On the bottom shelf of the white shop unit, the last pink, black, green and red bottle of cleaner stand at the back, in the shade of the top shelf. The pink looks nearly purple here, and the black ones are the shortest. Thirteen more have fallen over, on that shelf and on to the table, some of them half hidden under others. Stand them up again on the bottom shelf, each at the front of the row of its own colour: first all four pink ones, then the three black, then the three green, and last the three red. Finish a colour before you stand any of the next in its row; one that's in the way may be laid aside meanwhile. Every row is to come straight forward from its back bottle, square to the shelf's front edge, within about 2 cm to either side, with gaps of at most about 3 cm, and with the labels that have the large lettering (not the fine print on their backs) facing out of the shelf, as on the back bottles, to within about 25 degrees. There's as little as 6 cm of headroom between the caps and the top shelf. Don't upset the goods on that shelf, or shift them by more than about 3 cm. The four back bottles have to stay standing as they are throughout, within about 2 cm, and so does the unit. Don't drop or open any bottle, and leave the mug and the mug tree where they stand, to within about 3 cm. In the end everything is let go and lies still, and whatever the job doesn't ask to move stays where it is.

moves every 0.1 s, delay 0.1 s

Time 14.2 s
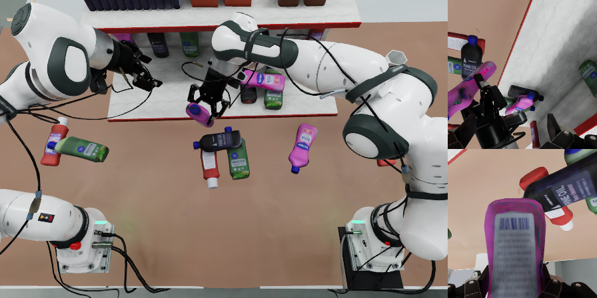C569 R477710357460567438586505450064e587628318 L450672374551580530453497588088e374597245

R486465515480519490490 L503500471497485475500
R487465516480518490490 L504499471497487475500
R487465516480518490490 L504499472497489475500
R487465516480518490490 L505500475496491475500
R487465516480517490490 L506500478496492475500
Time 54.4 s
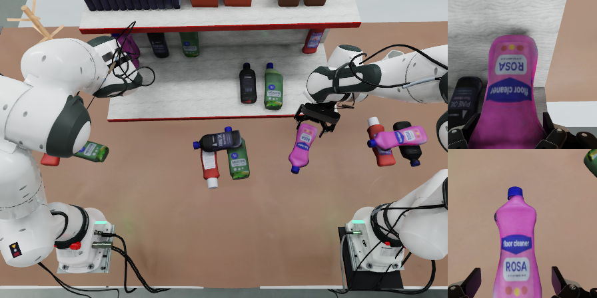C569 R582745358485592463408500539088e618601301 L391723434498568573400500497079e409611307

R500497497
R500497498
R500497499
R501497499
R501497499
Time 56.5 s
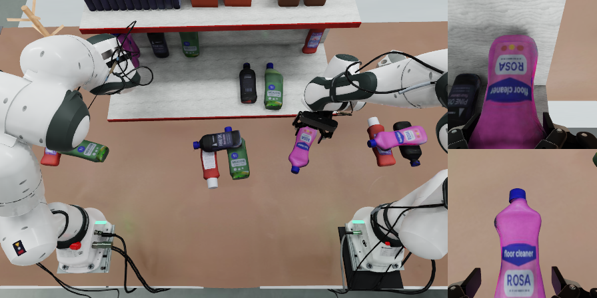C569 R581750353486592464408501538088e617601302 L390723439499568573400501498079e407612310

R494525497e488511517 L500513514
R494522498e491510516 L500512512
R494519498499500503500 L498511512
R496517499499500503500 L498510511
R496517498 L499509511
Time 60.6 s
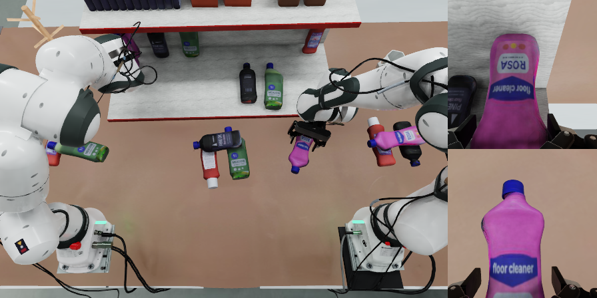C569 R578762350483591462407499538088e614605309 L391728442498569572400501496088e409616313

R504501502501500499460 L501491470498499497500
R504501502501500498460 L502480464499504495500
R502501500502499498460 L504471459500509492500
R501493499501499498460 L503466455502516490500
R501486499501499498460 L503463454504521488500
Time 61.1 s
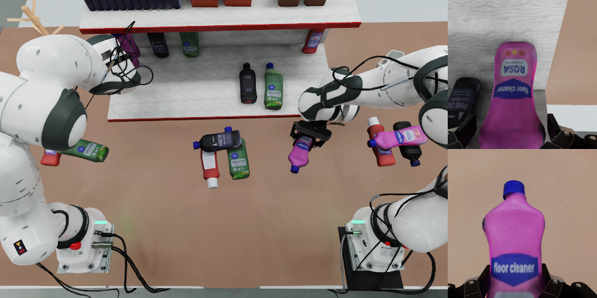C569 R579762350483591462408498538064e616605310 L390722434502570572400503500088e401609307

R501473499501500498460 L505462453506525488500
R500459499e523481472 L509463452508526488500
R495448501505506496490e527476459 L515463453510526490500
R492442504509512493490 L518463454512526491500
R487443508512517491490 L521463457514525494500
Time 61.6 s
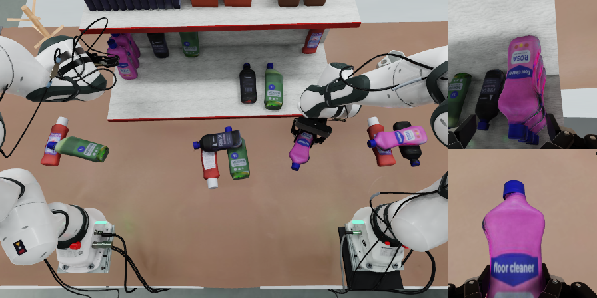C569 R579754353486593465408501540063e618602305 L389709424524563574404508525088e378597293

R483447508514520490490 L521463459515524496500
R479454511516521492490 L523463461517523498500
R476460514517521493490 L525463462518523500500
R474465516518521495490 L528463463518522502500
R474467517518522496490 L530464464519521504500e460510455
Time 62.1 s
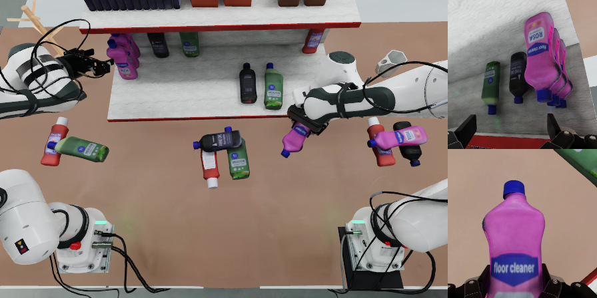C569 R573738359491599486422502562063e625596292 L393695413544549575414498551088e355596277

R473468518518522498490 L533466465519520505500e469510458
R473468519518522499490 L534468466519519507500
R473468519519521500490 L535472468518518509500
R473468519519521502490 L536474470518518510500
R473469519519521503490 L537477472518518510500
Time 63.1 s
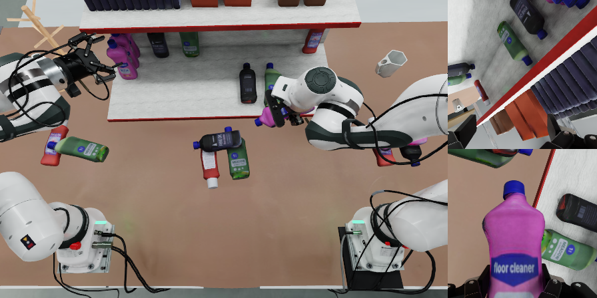C569 R555720373499593537469464588063e626594283 L417670398564530571452443567088e343600258

R471468525520518510490 L543490483516515514500e512496496
R470470525520518510490 L543491485515515514500
R470471525520517511490 L543492488515514514500
R470473525520517511490 L544493492515514515500
R468475525520517511490 L545495495514514515500
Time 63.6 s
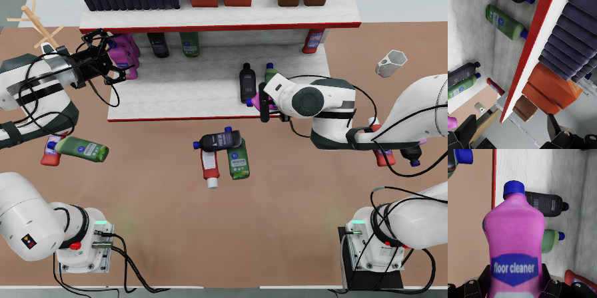C569 R549712380500582558492442581063e625595282 L430664393569528566475423559088e346599256

R467477526520517512490 L546499499513514516500
R465479526520516513490 L547504502512514517500
R464479525520515513490 L549508504512514519500
R464480523520514513490 L551511506511514519500
R463480521521513513490 L553513507510515520500
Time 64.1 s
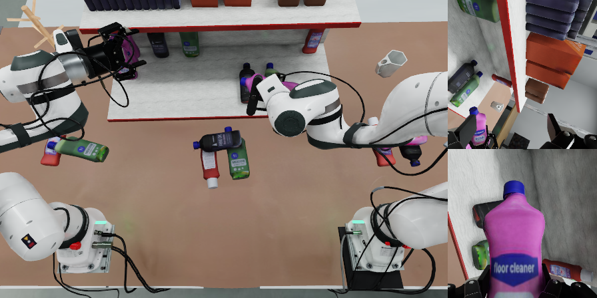C569 R542704387505564577517424562063e621596285 L443657390574528561500409542088e350598257

R462480520521512514490 L554515508510515520500
R462480519522512514490 L554516508510514520500e540489533
R462480518522511515490 L555517509510514520500e541490533
R462480517522510514490 L555519509509514521500
R462481515522509514490 L554520511509515521500
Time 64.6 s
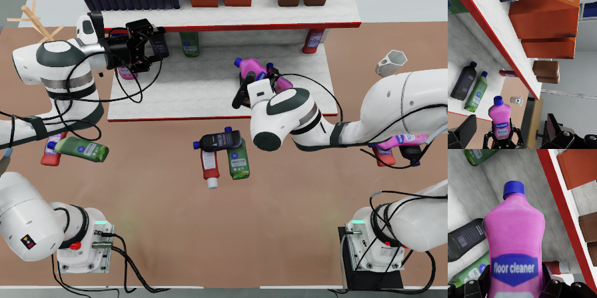C569 R535697393511542590539415535063e615598291 L460655390577536552529407521088e359595263

R464481514523509514490 L553522513508514520500
R465481514523508514490 L554523514507514519500
R465482513524508514490 L556525513506514519500
R466482513524507514490 L557527513505514519500
R467483513524506514490 L558529514504515518500
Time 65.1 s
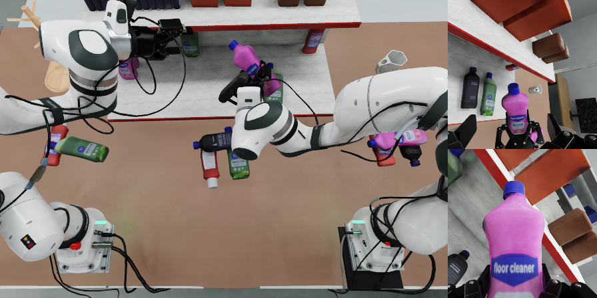C569 R526688397517514598559419501063e605604299 L477655392576548544556417493088e370593271

R473490510517504509490 L544528512501510513500
R476491511516503508490 L541530512500509511500
R479490510516503507490 L537532510499509511500
R480488510517503507490 L536532508498509511500
R482492506513502505490 L529529506496507508500
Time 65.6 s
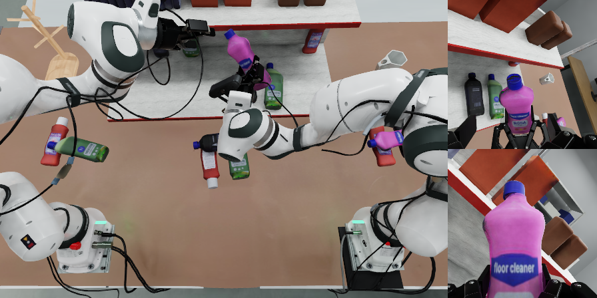C569 R521684401522496598568429482063e597611305 L490657396573556539566429476088e378594278

R484497503508501502490 L525531506494504505500
R487499501504501500490 L522532506493502503500
R489499500503500499490 L520533505493501503500
R491498500503500499490 L520533504493501503500
R491498499503500499490 L519532504494501503500
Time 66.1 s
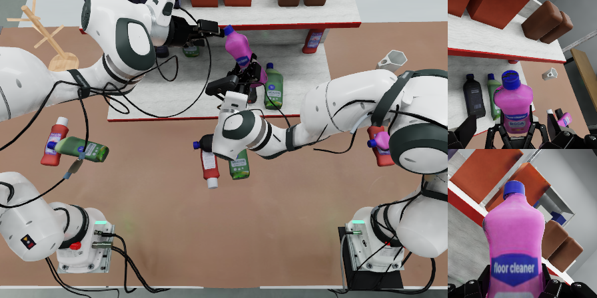C569 R519683402523492597570432478063e594614306 L494659397573557538568431474088e382595282

R492500499 L518532504494501502500
R493501499 L518532504494501502500
R496502500 L517531504494501502500
R499501501 L515529503494501502500
R501500502 L514527502494501502500
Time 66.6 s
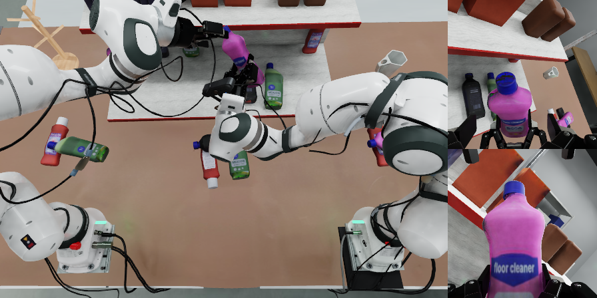C569 R516683401523490597569432476063e592615306 L497662399573558537568432474088e385595284

R502499501 L512526501495501502500
R502498500 L511525500495501502500
L510525499494501502500
L510526499494501502500
L509523500495500502500
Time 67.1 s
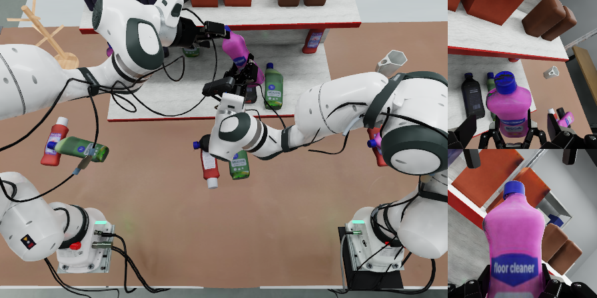C569 R517683402523489597569432476063e591616307 L498663399572559536568432474088e386596285

L508517501496500501500
L505508501
hold
L498496500
L496495498
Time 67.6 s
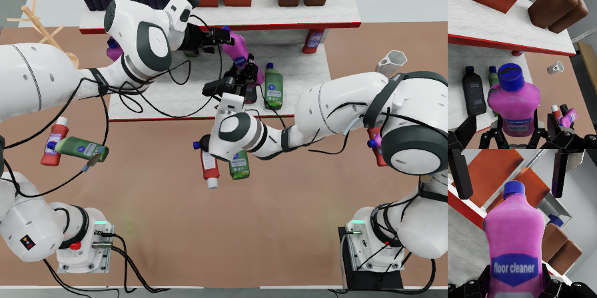C569 R517683402523489597569432476063e591616307 L501669399572561533569432476088e390597289

L496497497
L497498496
L497498495
L497498495
L497498496
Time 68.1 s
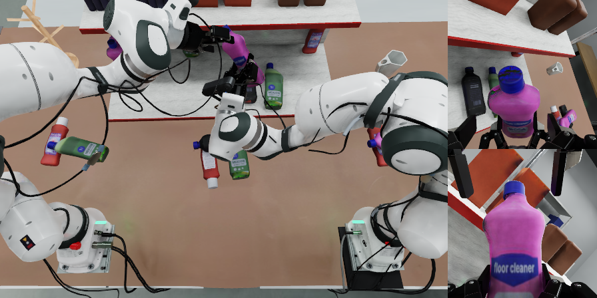C569 R517683402523489597569432476063e591615306 L501668400572561533569432476088e389597288

L497499496
R501502500 L496501497
L496502497
L497503498
L498502499
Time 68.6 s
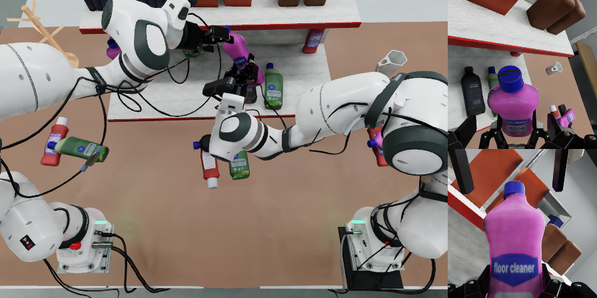C569 R517683402523489597569432476063e592615306 L500668399572561533569431476088e389597288

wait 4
L505501503
L509503505
L517507508500502500500
L524512511
L529516515
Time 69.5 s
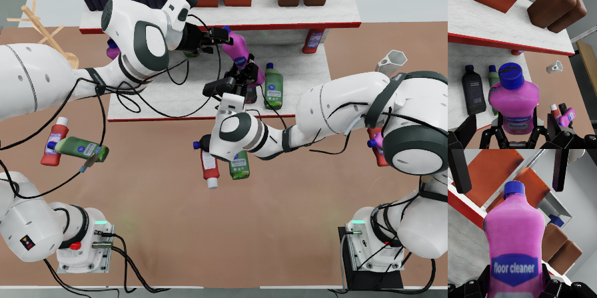C569 R517683402523490597569432476063e592615306 L501669398572561532569432476088e390597288

L532519519
L533520520
L531518520
L526513517
L523510516
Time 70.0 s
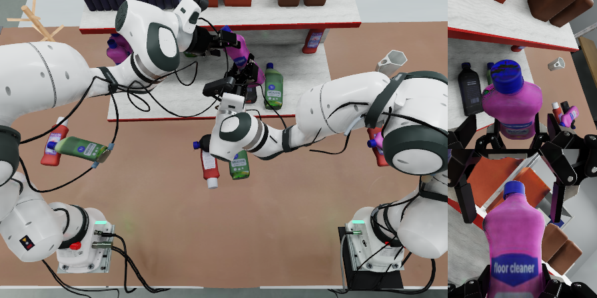C569 R517683402523490597569432476063e592615306 L507675400571563530570432476088e394599292

L521508515
L519507514
L520507514
L520508515
L518510515
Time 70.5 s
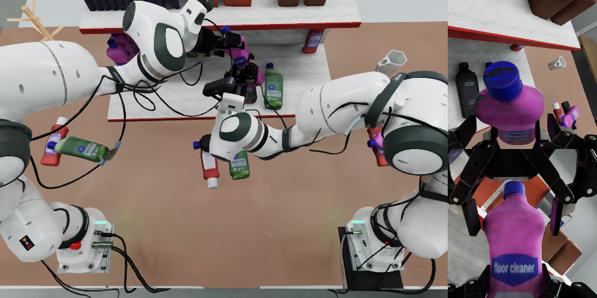C569 R517683402523490597569432476063e592615306 L509676401572563530570432476088e397601294

L515511516
L514510515
L513507514
L512505514503499499500
L512503513503499498500
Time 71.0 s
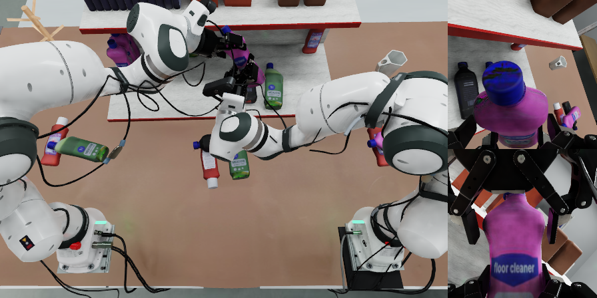C569 R517683402523490597569432476063e592615306 L511678402572563529570432476088e399602296

L512503513503499498500
L511504512
L510505511
L508504509
L504502506
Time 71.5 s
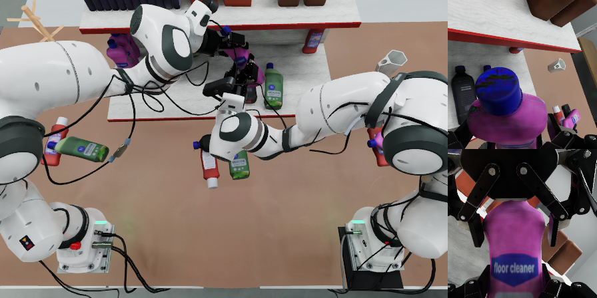C569 R517683402523490597569432476063e592615306 L513679404572562531569432475088e400603297

L501499503
L498497500
L497496498
L497497497
L497498496
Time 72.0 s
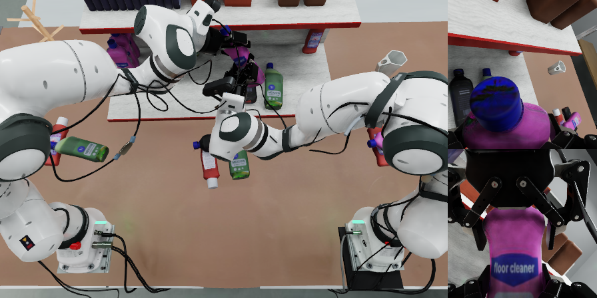C569 R517683402523490597569432476063e592615306 L514680406572561532569432475088e402604299

L497498496
L497498496
L497498496
L497499496
L497500496
L497501496
L498501496
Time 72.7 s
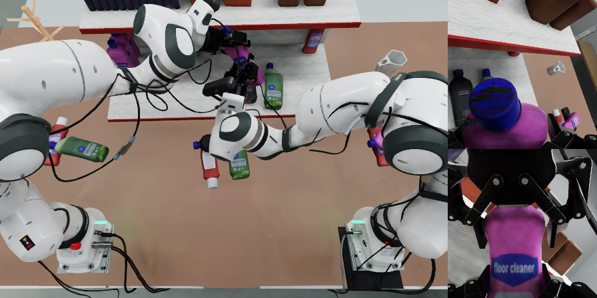C569 R517683402523490597569432476063e592615306 L514679406572561532569432475088e401604298

L498501497
L499501498
hold
L501501500
L501501500
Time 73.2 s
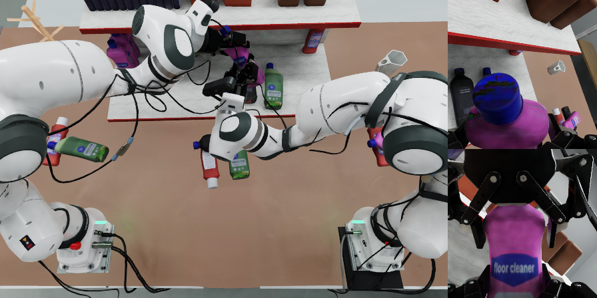C569 R517683402523490597569432476063e592615306 L513679405572561532569432475088e401603298

L501501500499501501460
L502501500499501501460
L501501501500500501460
L502500501500500500460
R500500499500500500525 L502500501500500500460
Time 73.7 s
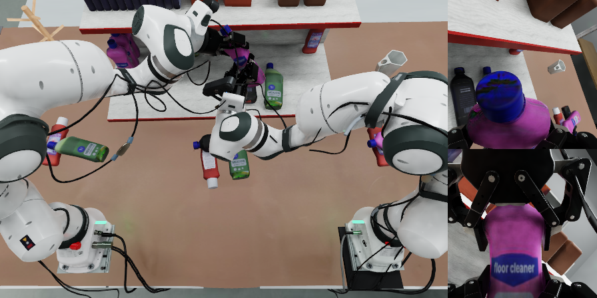C569 R517683402523490597569432476063e592615306 L513679405572561532569432475079e401603298

R500500499500500500525 L502500501500500500460
R500500499500500500525
R500501498500500500517 L502499502
R500503495 L502494504
R500503491498499499500 L503492504
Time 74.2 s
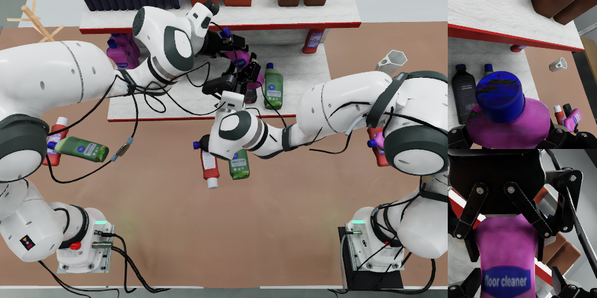C569 R517681402523489597569432476088e592615306 L513681404572562530569432475078e401603298

R499501487 L503492504
R498499484 L503493504
R498500476 L502494504
R499503468 L502496503
R498509459 L495500503502500503490
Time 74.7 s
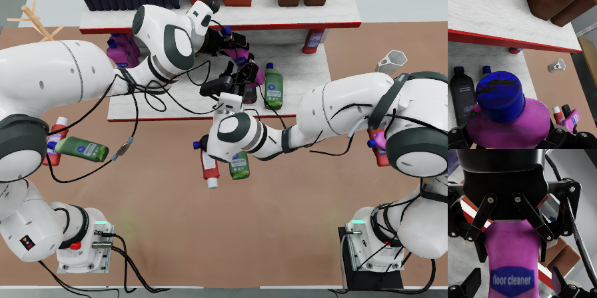C569 R514679399521489597569432477088e592614305 L514679405572562531569432475078e401603298

R497512452 L488503502503501507490
R500516454491503502500 L476505503505502512490
R504518459485504504500 L465507503507503516490
R512516467479505506500 L456506501508503519490
R516513474476506507500 L449504497509503519490
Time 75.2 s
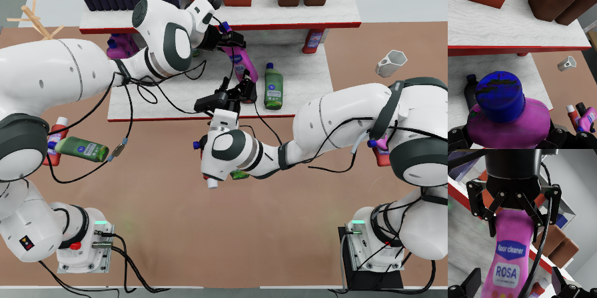C569 R511682385522497597570431481088e591613301 L509680409565568534576444467078e400603298

R523511481473506508500 L445499493509502518490
R529512485473507508500 L444496491508501517490
R534513487473508509500 L443495490508500515490
R537515488473509509500 L444494490508499513490
R537517487474510509500 L445495490508499511490
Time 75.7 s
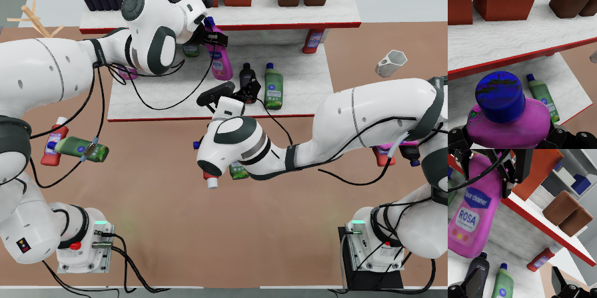C569 R518685379530532590576436497088e601605296 L490679413547577544586471459078e394600293

R537517487474511509500 L446495491508498510490
R537517486475512509500 L447496491507497508490
R537516486476513509500 L448496491507496507490
R537516487476514510500 L448497490507496506490
R537516487477515510500 L448497490507496505490
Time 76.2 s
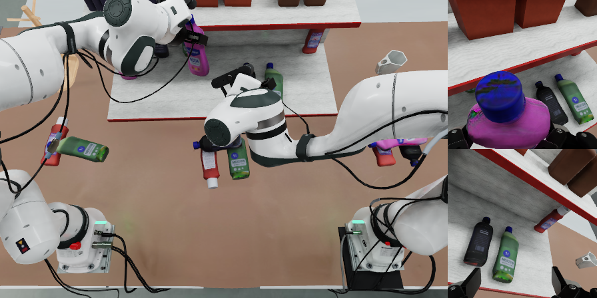C569 R529688377537558573582443504088e609600292 L474677414535577553591486460078e386596289

R538515488478516510500 L447499490506495504490
R538515488479517509500 L446500491506495504490
R539515488479519509500 L446501490505494503490
R539516487480520509500 L448502489505494502490
R539515487480521509500 L450504487504494501490
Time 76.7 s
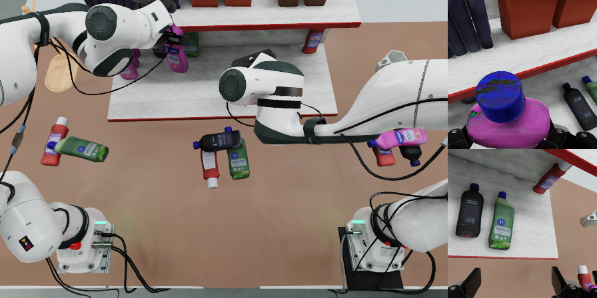C569 R542692375542578547588453500088e614598290 L455677416525574562594496467078e377595284

R540514487481521508500 L452506486504494501490
R541514486482522507500 L452509485504494501490
R543513485482523506500 L453510485503493501490
R544513484483524505500 L454513484503493500490
R545513483483525505500 L455514484503493500490
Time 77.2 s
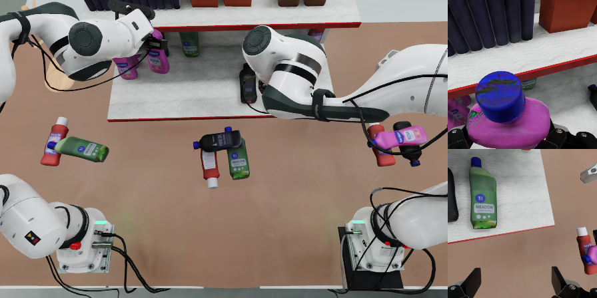C569 R558696373543589515590460484088e618597291 L436681415515571568597500478078e372594280

R545513483484526505500 L456516484503493500490
R546513482485526505500 L457517483502493500490
R546512482487526504500 L458519483502494499490
R546512481488526503500 L459520483502494499490
R545512480489526503500 L461522483502494499490
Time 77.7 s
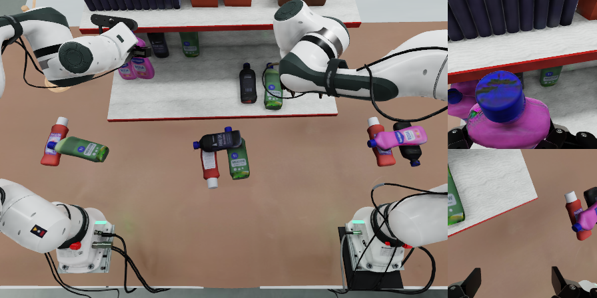C569 R573700372539591490585460466088e621597293 L422688414509570571599501486078e371594278

R544512480490526503500 L462523484501494499490
R543512480492527502500 L465524485501494499490
R543511479493527502500 L467526486501494499490
R542511479494526502500 L469530488500495499490
R542510479495525502500 L472534490500495499490
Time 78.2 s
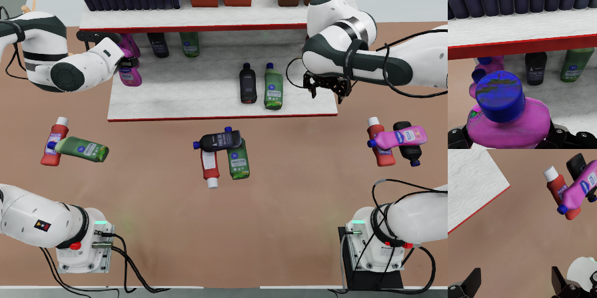C569 R591704370532590471574458448088e626596293 L407697410503568574600501495078e370594278

R541510480496525502500 L473537493499496499490
R540510480497525502500 L473540495499496499490
R539511481499524502500 L473540500499496499490
R538512483500523503500 L475539505499497499490
R537513483501522503500 L482536516500497500490
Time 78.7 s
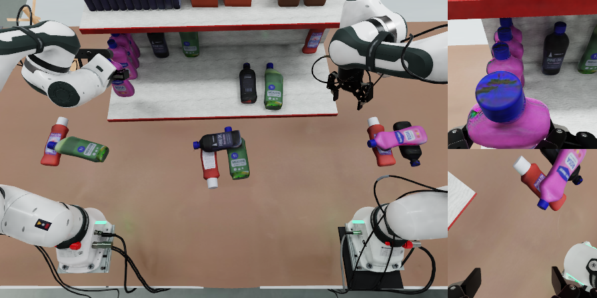C569 R609708367522589461560456433088e630595291 L396710407499568573600500501078e371594283

R537512484502522504500 L487534525
R537512484503521504500 L495527537
R537512485504521504500 L500522544
R536512485504520505500 L503514536
R535512485505519506500 L504508523
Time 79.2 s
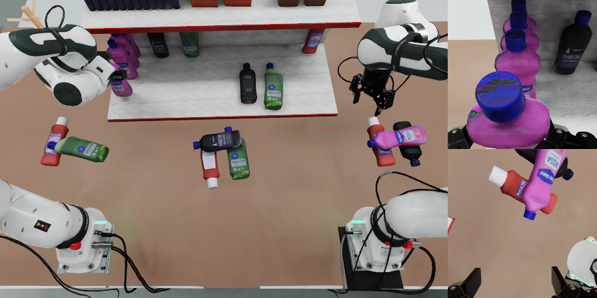C569 R628712365510591460544460420088e634594285 L390721418497568574600500504078e376598297

R535512485505518506500 L505505510
R535512486506517507500 L505501501
R535512486506515508500 L505499497
R535512487507514509500 L505498496
R536511487507513509500 L504498496
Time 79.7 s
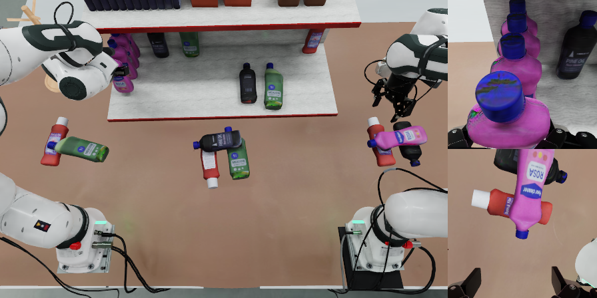C569 R643716363500594465533467412088e637594281 L390722421497568573600500504078e378600302

R535511488508513510500 L502498497
R535511489509512510500 L500498498e494499497
R534511489509511510500 L499497499e493499498
R534511490510510511500 L498497499
R534512490510510511500 L495496500
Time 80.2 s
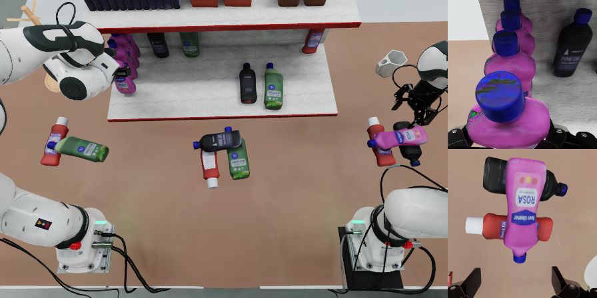C569 R660720360488596475525478406088e641593277 L392723420499568573600499503078e377600302

R534512491511509511500 L495496500
R534512491511508511500 L498497499
R521509494508506509500 L500499498
R519511495507506508500 L501500498
R516512498507505508500 L500502497
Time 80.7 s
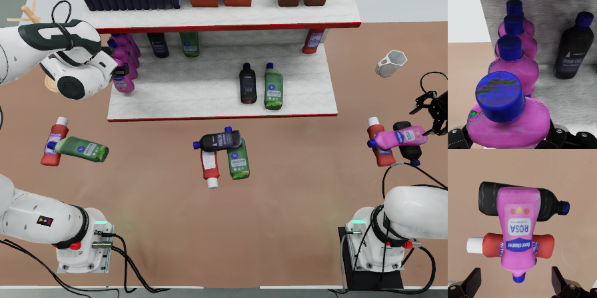C569 R674724357476596488521493402088e644594275 L391722421498568573600500502078e376599301

R516514499506505507500 L499502497
R513514498504504506500 L498502498
R507518499502504504500 L498501499
R500520501501504503500
R496520502500504503500
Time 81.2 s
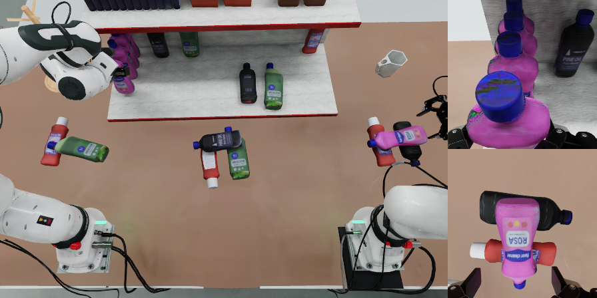C569 R680726356471595495519501402088e645594276 L391722420498568573600500503078e376599301

R495520501499503503500
R495519501499503503500
R495518501499503502500
R495518501500504502500
R495516502500504502500
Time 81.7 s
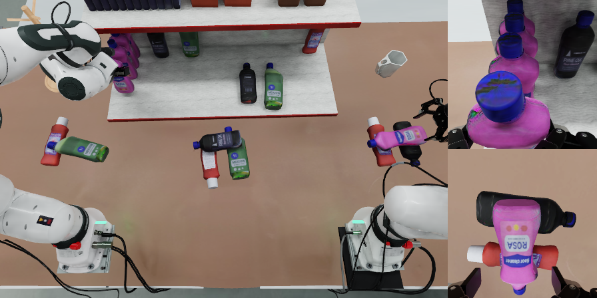C569 R680730356470595496519501402088e646594279 L391722420498568573600500503078e376599301

R495513502500503502500
R495510502499503502500
R495508502499503502500
R495508503499503502500
R495508503499503502500
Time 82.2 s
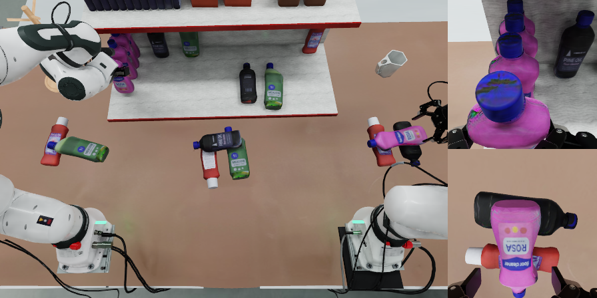C569 R679732356469595496518502402088e646594280 L391722420498568573600500503078e376599301

R496507502499503502500
R498506502
R499503502
hold
R500498502
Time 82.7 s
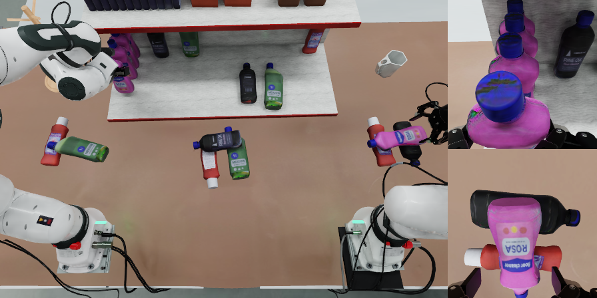C569 R678735356468594496516501401088e646594283 L391722420498568573600500503078e376599301

R501497502
R501497502
R501497501
R500498500
hold
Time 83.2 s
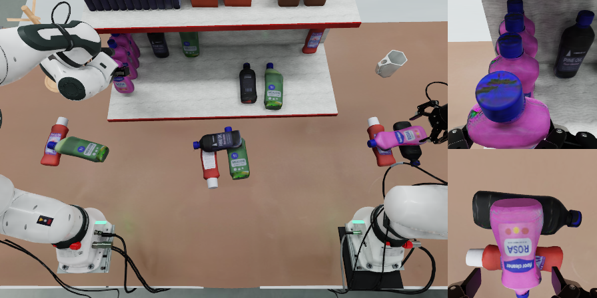C569 R679734357468595496516501401088e647595283 L391722420498568573600500503078e376599301

hold
R499499499
R499499499
R498504500
R497509502
R495518502
R495527502
R495533500
R494536498
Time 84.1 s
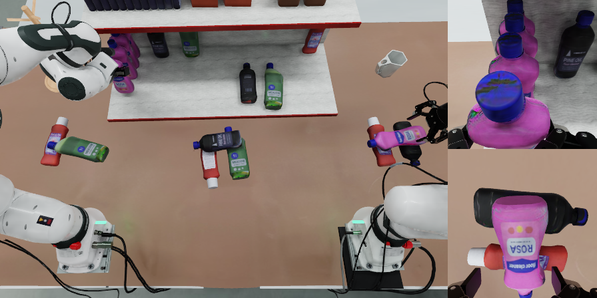C569 R677738358466594497515503401088e647595286 L391722420498568573600500503078e376599301

R494534497
R494530497
R495525497
R496522497
R497519496
